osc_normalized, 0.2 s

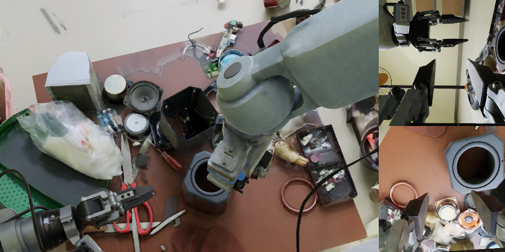R 306 -111 181, -4 -2 -100, 77 64 -4, 51. L 313 59 216, 2 -100 1, -1 -1 -100, 36. Camera 111 57 1025, 34 -12 -93, -34 -94 0

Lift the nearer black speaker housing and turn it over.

[-0.004, 0.019, -0.029, -0.010, -0.009, 0.046, 0.01, -0.011, -0.006, -0.005, 0.023, -0.023, -0.018, 0.32]
